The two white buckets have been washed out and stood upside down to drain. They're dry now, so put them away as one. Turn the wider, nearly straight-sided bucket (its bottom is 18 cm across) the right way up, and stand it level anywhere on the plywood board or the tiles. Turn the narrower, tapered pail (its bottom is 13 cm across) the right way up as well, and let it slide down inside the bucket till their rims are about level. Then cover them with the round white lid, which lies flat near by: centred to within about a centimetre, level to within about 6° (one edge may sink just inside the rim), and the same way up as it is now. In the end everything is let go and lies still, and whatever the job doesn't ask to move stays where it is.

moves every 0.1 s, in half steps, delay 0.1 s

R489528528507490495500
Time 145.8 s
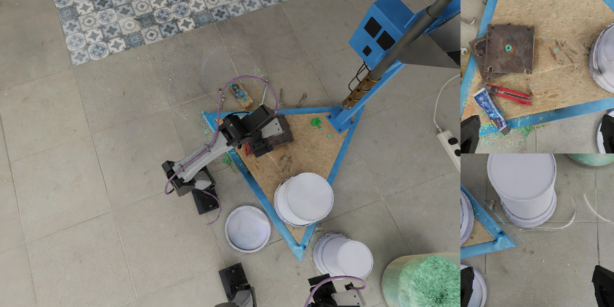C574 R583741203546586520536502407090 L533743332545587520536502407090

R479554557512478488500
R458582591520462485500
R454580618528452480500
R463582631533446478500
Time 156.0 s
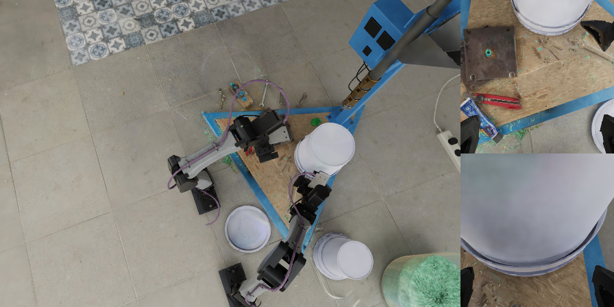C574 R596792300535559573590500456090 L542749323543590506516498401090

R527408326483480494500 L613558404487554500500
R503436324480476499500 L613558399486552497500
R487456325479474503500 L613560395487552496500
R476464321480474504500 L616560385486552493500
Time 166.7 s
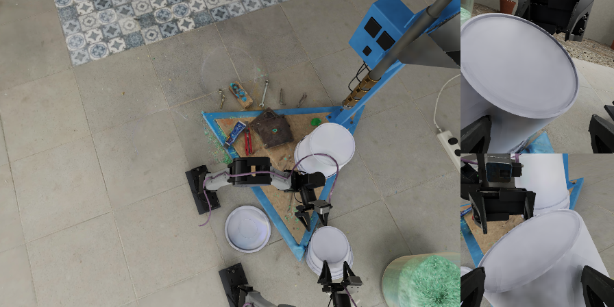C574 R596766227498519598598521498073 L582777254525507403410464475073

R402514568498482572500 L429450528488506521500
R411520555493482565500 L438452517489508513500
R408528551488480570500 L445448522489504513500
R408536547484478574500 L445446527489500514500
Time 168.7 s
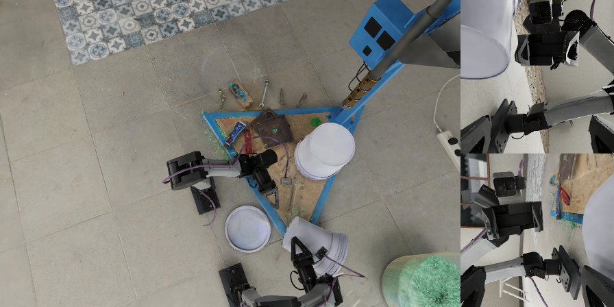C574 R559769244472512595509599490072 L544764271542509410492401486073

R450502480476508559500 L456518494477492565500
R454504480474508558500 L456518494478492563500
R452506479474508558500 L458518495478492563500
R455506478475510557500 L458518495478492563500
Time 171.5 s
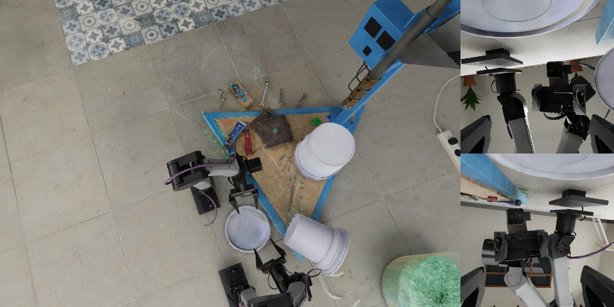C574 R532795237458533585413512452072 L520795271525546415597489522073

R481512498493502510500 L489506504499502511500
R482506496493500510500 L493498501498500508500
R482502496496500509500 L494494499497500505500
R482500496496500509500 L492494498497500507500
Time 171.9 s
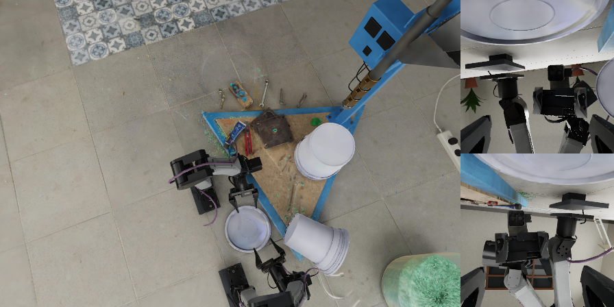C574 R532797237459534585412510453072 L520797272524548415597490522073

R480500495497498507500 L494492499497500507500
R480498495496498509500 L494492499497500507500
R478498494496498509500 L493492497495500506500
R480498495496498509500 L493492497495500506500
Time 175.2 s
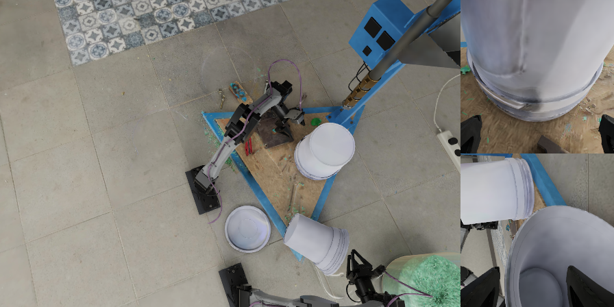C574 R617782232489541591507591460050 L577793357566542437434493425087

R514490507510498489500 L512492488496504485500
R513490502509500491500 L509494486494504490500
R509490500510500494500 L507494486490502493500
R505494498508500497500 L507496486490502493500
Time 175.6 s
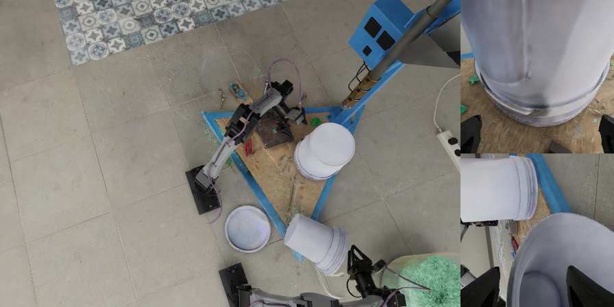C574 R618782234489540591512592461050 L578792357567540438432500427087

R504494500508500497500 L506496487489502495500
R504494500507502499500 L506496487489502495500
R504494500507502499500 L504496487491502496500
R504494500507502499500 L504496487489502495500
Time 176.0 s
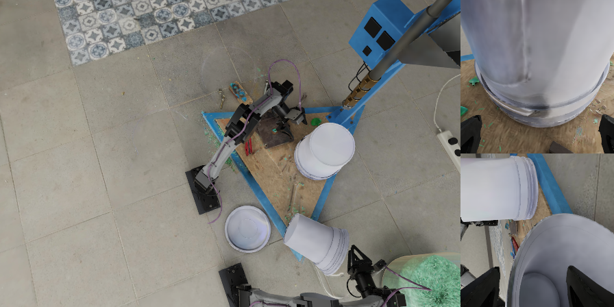C574 R618782234489540591513591462050 L578792357568539438432501427087

R504494500507502499500 L504496487488502497500
R503494499507502499500 L504496487488502497500
R503494499508502502500 L504496487488500497500
R503494499508502502500 L506496487488500497500
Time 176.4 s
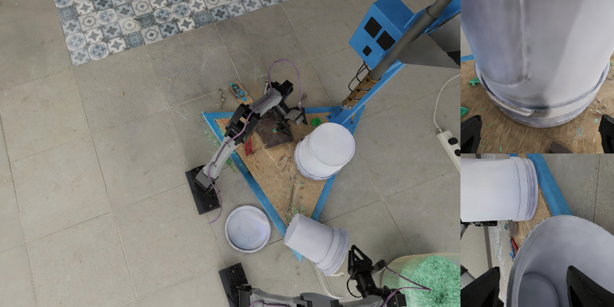C574 R618782234490540591513591462050 L578792357568539438432501427087

R503494499508502502500 L504496487488500497500
R503494499508502502500 L504496487488502497500
R503494499508502502500 L504496487487502498500
R491494514507496503500 L505496485487500498500
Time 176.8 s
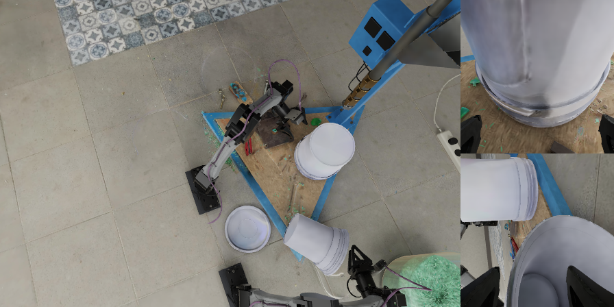C574 R618782235490539591513592462050 L578792358568539438432502427087

R481496524506492505500 L504496487487500498500
R477498529505490507500 L504496487487500498500
R476498531504490506500 L503496484487500498500
R475498532505488504500 L503496484487500498500
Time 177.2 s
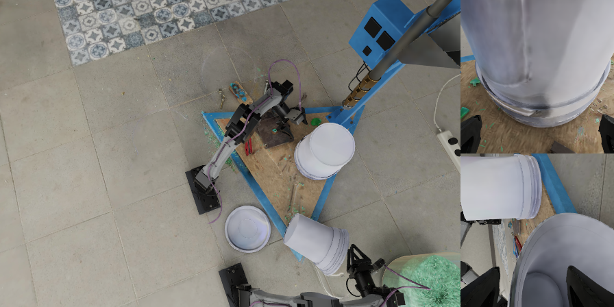C574 R616781237487537592512593464050 L578792358568539438432502427087

R477498529503490504500 L503496484487500498500
R481498524503490504500 L504494487487500498500
R487498518503494504500 L504494487487500498500
R487498518503494504500 L504494487489500499500
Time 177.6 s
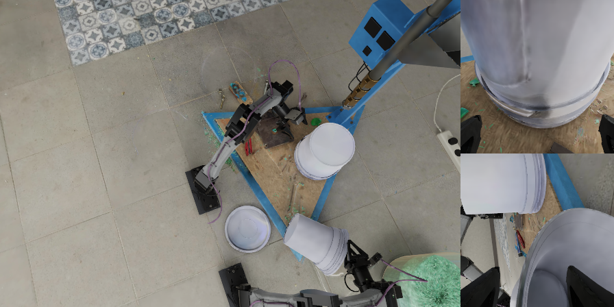C574 R614781240483536592512593465050 L578792357568538437432502427087

R484498519503494504500 L502496487489500499500
R481498522503492504500 L501496489489500499500
R484498519503492504500 L501498489489500499500
R487498514503494504460 L501498489491500500500
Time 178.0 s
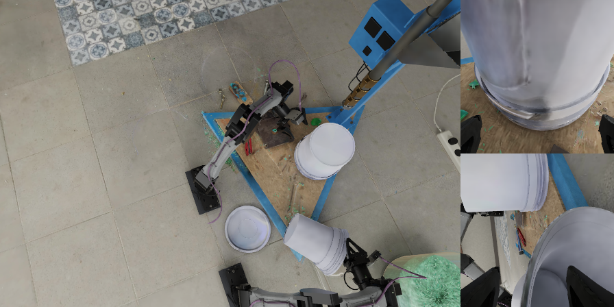C574 R613781242480536591512593466050 L579792357568538437432502427087

R491500509501496503460 L501498489491500500500
R493498505502498501470 L501498489491500500500
R493502505500498500489 L501498489491500500500
R496504505499496497490 L501498489491500500500
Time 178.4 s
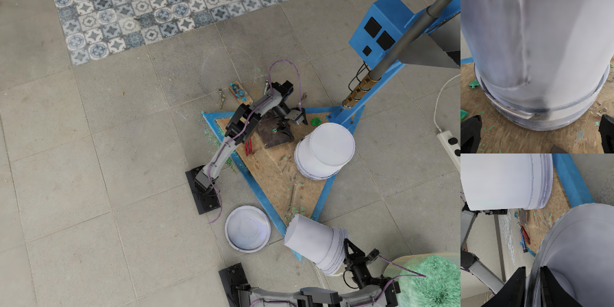C574 R612780242479534592509594468011 L578792357568538437432501427087

R496506505498496495491 L503498490491500500500
R498506504498496495491 L502498492491500500500
R498508504498496495491 L501498494493500501500
R498508504496496494491 L500500496
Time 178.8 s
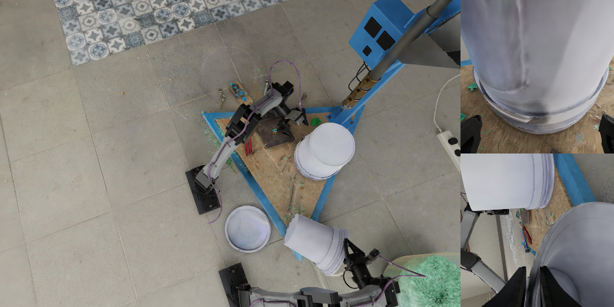C574 R612780242479533592509594468010 L579792356568536436431501427087

R498508504496496494491
R498508504496496494491
R498508504496496494491
R498508504498496495491
R498508504498496495491
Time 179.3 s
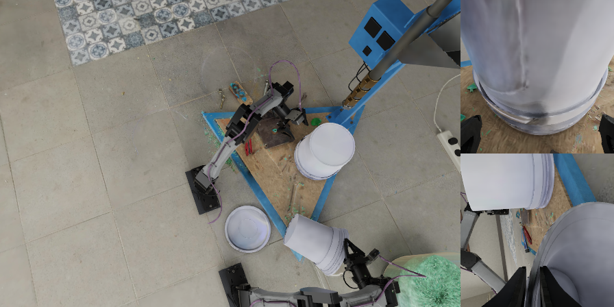C574 R612780242479533592508594468010 L579791356568536436431500427087

R498508504498496495491
R498508504498496495491
R498508504498496495491
R498508504498496495491 L501496503
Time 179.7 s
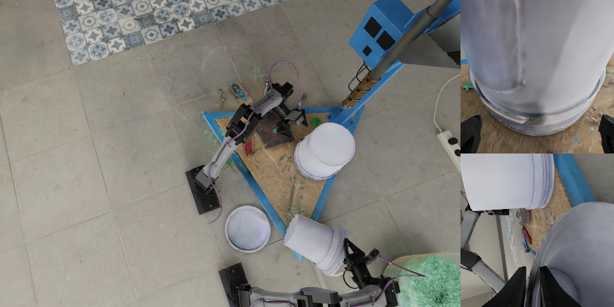C574 R612780242479533592508594468010 L579792355568535435432498427087

R498508504498496495491 L501496503
R498508504498496495491
R499506502498496495491
R499506502498496495491
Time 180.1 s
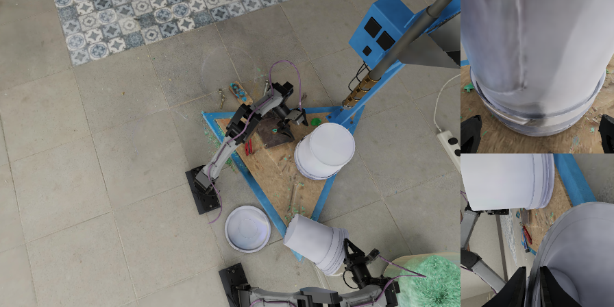C574 R612780243479533592509594468010 L579791356568535435432498427087

R499508502498498495491
R502508501
R502508501
R493492505497498492491
R486476511500500487491
R473458518501498480491
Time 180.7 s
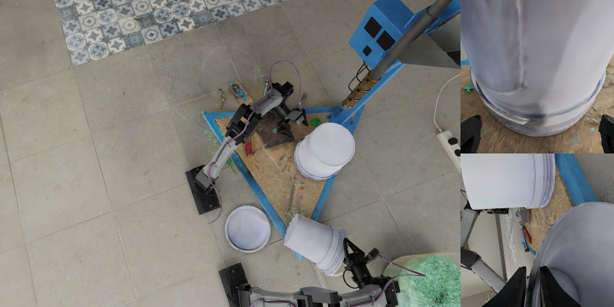C574 R611779243479533592511594468010 L579791356568535435432498427087

R465444525502498479491
R456432532503498479491
R451424532507500486491
R441416529509500486491
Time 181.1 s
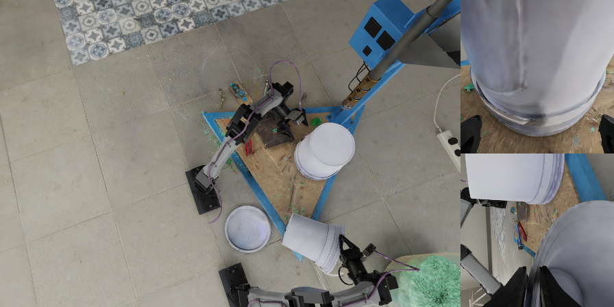C574 R604774248479537590524592468009 L579791356568535435432498427087

R435412528511498487492
R428414525508496484492
R423416525507496481492
R436426518505498485493
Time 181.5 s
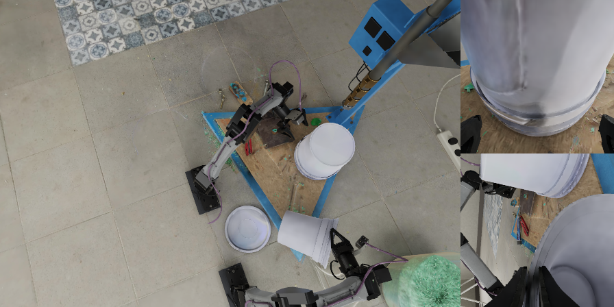C574 R595767252478539590536589470009 L579791356568535435432498427087

R433430514503496484493
R429432512504496482493
R426436511503496484493
R416436513505494480493
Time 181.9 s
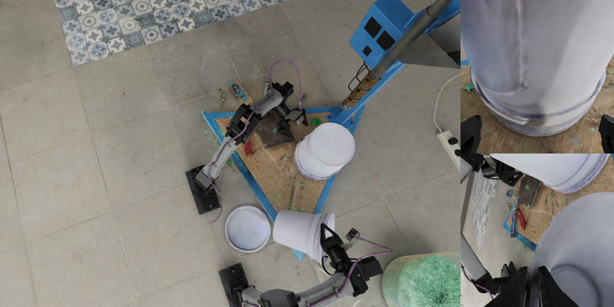C574 R585762256478544587551581472008 L579791356568535435432498427087

R414438512504494478493
R420446510505494480493
R419452507503494479493
R419458507504494478493
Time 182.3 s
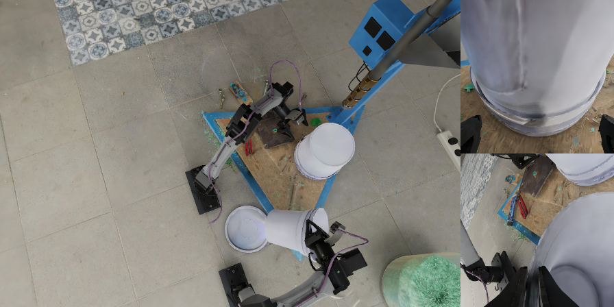C574 R570757260477549584567570477008 L579791356568535435432498427087

R424464505504494478493
R422466504505494476493
R422468504506494474493
R430472502506494474493
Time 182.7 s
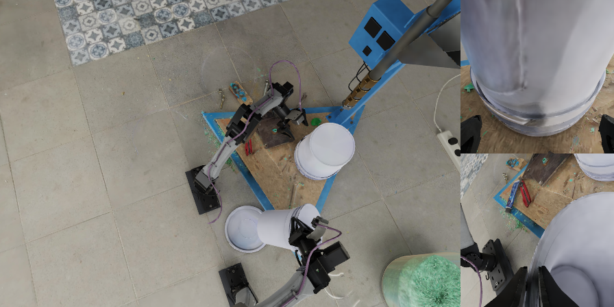C574 R556756262477555580579558483008 L579791356568535435432498427087

R430476502507494472493
R432480503508494470493
R442484501509496473493
R440484500511496472493
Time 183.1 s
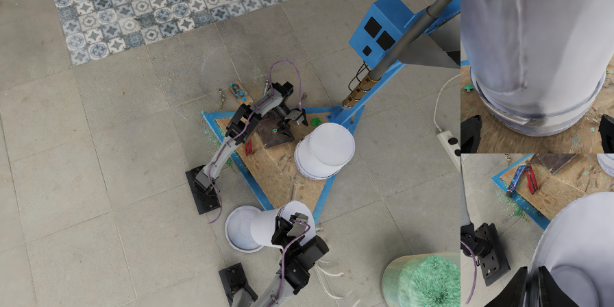C574 R544757262477559577588546490008 L579791356568535435432498427087

R444488502513496469493
R454486504513498473493
R452486503516496472493
R453488506518496468493
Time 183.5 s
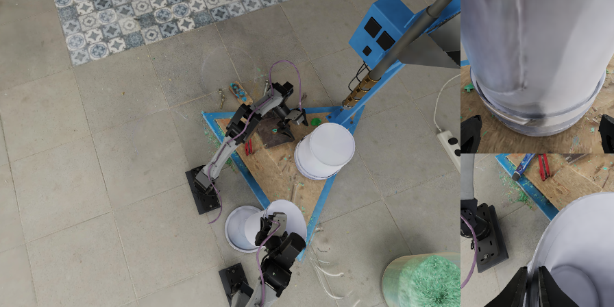C574 R530761262479563574595531500008 L579791356568535435432498427087

R462486506518498473493
R462486506519498474493
R463488508523498471493
R471486510522500477493
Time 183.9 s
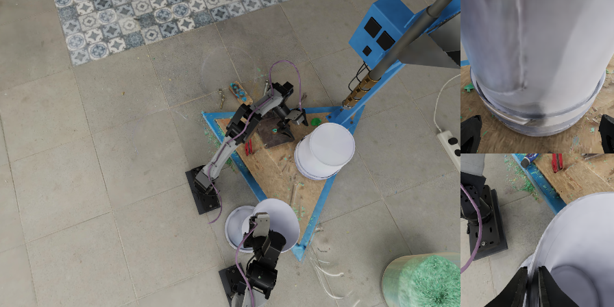C574 R519766261480566572598516512008 L579791356568535435432498427087

R468488507525500476493
R469488509527500476493
R462496506531498473493
R460496505532498475493
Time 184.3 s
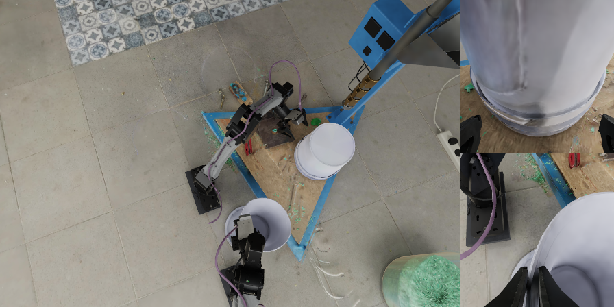C574 R508772258480568571597501526008 L579791356568535435432498427087

R473494509534504481493
R482490514534510485493
R499478520530516493493
R506482516525518499493
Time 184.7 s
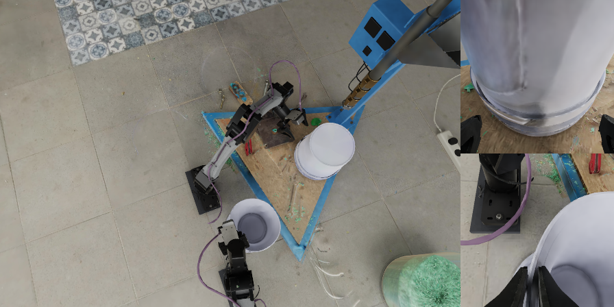C574 R500777256483565574593486534008 L579791356568535435432498427087

R509486513519520502493
R505494509516518503493
R505498507513518504493
R507498508512518508493
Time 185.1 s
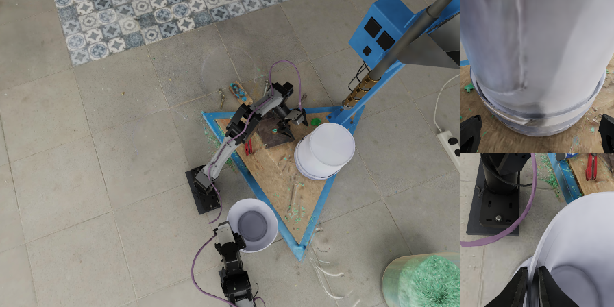C574 R499778256486562577592481533008 L579791356568535435432498427087

R510500507509520509493
R509506504507520508493
R508510502505518507493
R509514500505518509493
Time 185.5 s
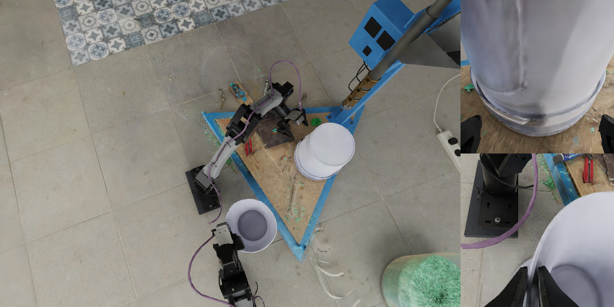C574 R498778256488561578593478531008 L579791356568535435432498427087

R509516500504518511493
R512516499501516512493
R512516499501516512493
R512516499498514513493
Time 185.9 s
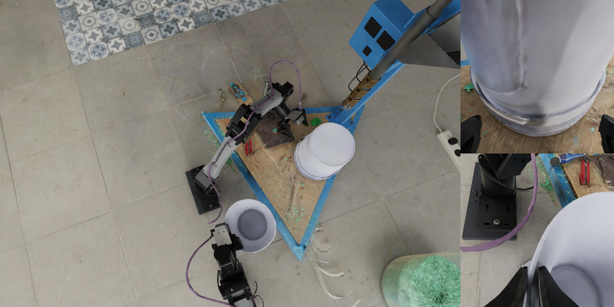C574 R498778256490559580593477529008 L579791356568535435432498427087

R512516497499514511493
R512516497499512511493
R512516497498512513493
R512516497498512513493
R510516498499512511493
R508516497499512511493
R510516498498512513493
R512516497498512513493
R512516497499512511493
R510516498498512513493
R520512505495506515493
R532508511493500519493
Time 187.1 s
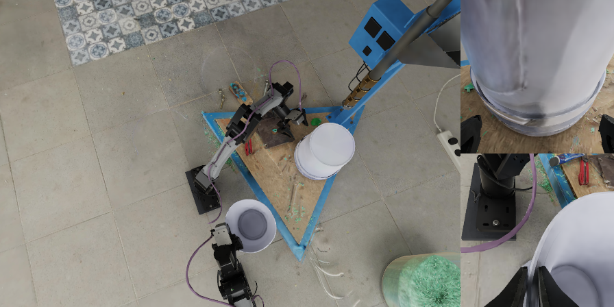C574 R498778256490559580593477528008 L579791356568535435432498427087

R540506515490500526493
R500500500500500500493
R500500500
R492502494
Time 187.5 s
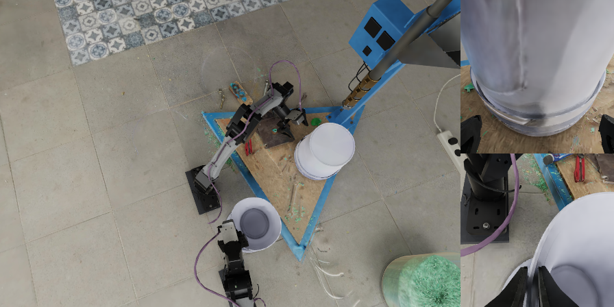C574 R500778258488561579593479531008 L579791356568535435432498427087

R512498499502510505493
R515498501501512507493
R515498501501512507493
R508480506506506505493
R502462510511500501493
R503452508513500506493
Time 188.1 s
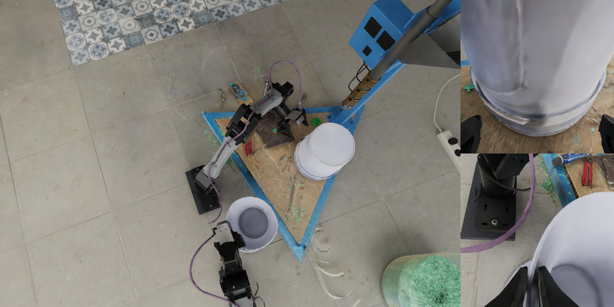C574 R499778257487561578592478533008 L579791356568535435432498427087

R508442506514502513493
R510440503512506521493
R510446498509506527493
R508452497511506528493
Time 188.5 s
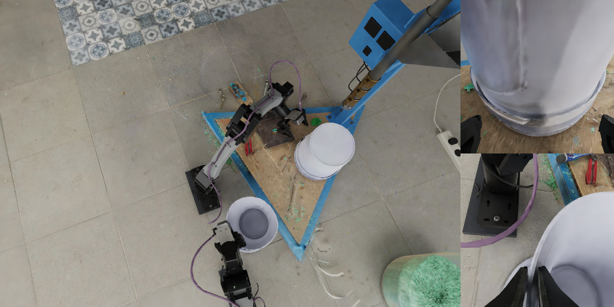C574 R500778256485563576591480535008 L579791356568535435432498427087

R505458498511504528493
R500472500511504523493
R498486504510506520493
R497498501507506517493
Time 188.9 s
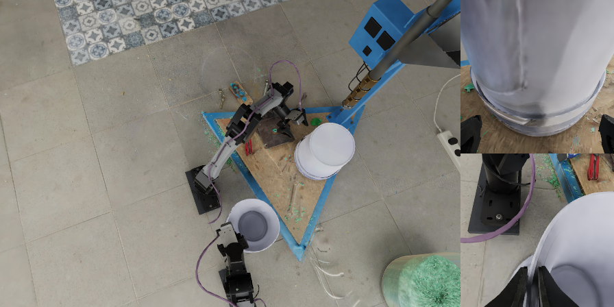C574 R501777255482563576592484535008 L579791356568535435432498427087

R498510499503506517493
R499504502503506517540
R498504504503506517540
R496502503504506515539
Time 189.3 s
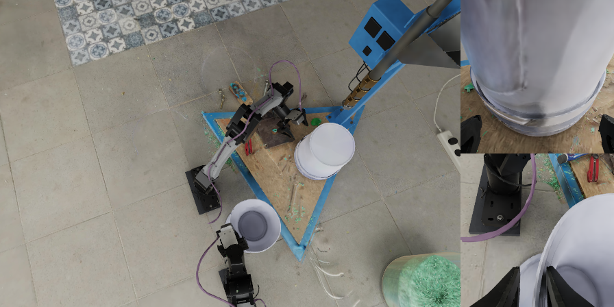C574 R501778255481562577592484535033 L579791356568535435432498427087

R498494504504508515513
R501494503504508515506
R503492504504510515500
R503492504504510515500
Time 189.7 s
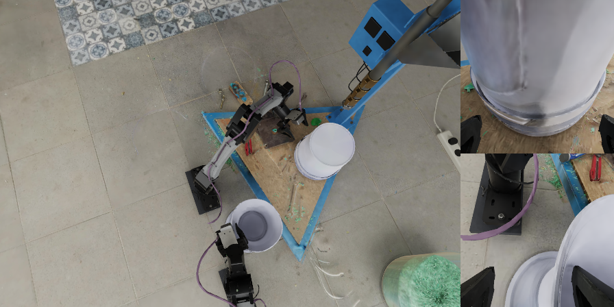C574 R500779255481562576592485536058 L579791356568535435432498427088

R503492504504508515500
R503474499499510515500
R503456495495510515500
R501426494495508515500
R502400496499510515500
R502424496501510516500
R503460493498510517500
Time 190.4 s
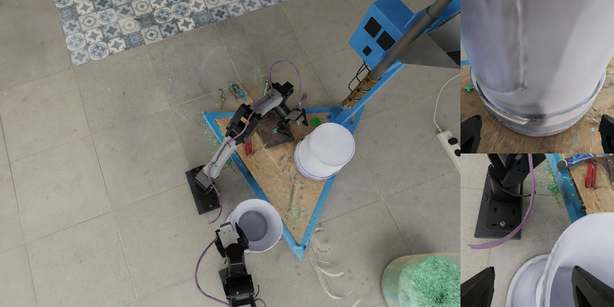C574 R500767255481561577592485536058 L579791356568535435432498427088

R503492488495510515500
R503496490495510515500
R503488495499510515500
R504486497501510516500
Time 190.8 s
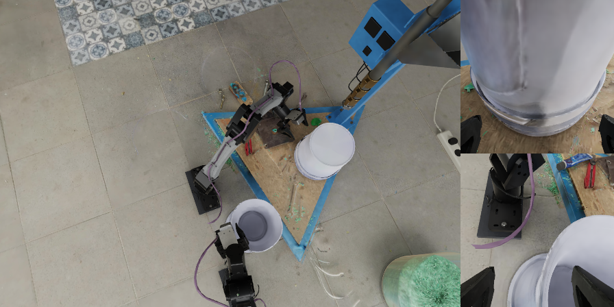C574 R500768254481564574592486536058 L579791356568535435432498427088

R503484499503510517500
R503482499503510517500
R501482498503510517500
R501482498503510517500
R501482498503510517500
R503482499504510515500
R503482499504510515500
R500484500502508514500
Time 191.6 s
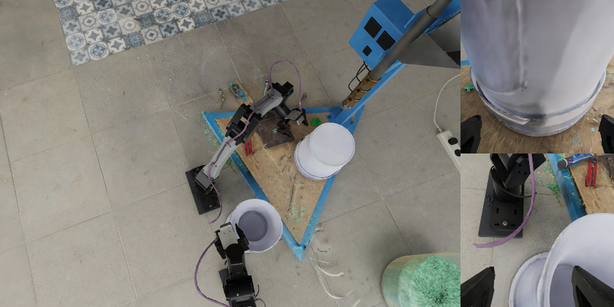C574 R500768254481564574593487536058 L579791356568535435432498427088

R500484500503508512500
R500484500503508512500
R502484501503508512500
R531466519503512512500
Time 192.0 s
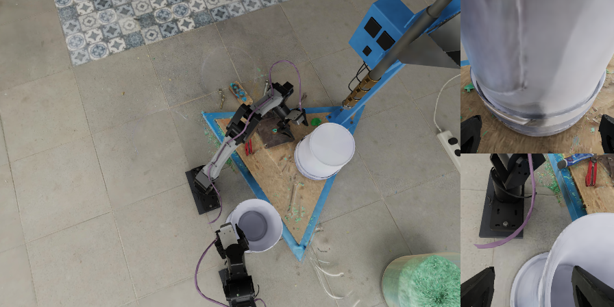C574 R500768254480564574593488535058 L579791356568535435432498427088

R559450540503516512500 L501500498499500497500
R601450567505518513500 L503500499497500496500
R617460579506512514500 L503500499495502496500
R632476582512504517508 L504500497495502496500
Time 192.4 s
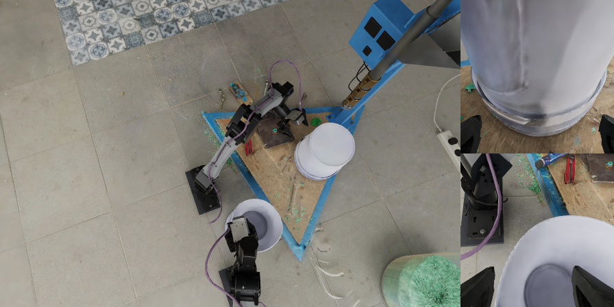C574 R513765260488565575597491524058 L579791356568535436431499427088

R634476585520494519508 L502500496494502495500
R639472581529486518510 L499498493491500496500
R642464578538482518506 L501494494490500493500
R646464575543480517510 L502494492490500493500
